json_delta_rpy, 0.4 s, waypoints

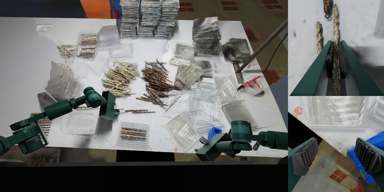R 150 -304 83, 12 9 -99, 60 -80 0, 60. L 382 183 15, 0 -28 -96, -100 0 0, 9. Base. Camera 59 1 874, 46 0 -89, -1 -100 -1

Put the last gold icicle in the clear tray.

{"right": {"position": {"x": -0.2, "y": 0.4, "z": 0.3}, "rotation": {"roll": 0.1, "pitch": -0.6, "yaw": -0.1}}, "left": {"position": {"x": -4.0, "y": -2.0, "z": 6.0}, "rotation": {"roll": 0.0, "pitch": 0.3, "yaw": 0.4}, "grip": 0.00}}
